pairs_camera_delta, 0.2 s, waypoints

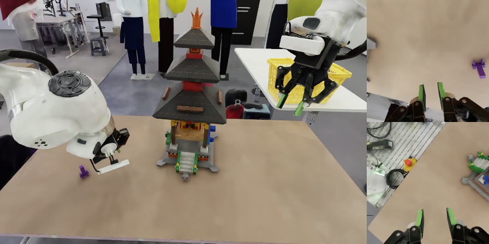R 273 -36 520, -31 89 33, -64 -45 62, 42. L -233 96 672, -6 49 87, -86 41 -30, 26. Camera 577, 2 -82 -57

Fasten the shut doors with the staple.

R: position x=+0 y=+0 z=+0 grip=-1 | L: position x=-27 y=+6 z=+1 rotation rx=-6.9 ry=-0.4 rz=-3.3 grip=+1
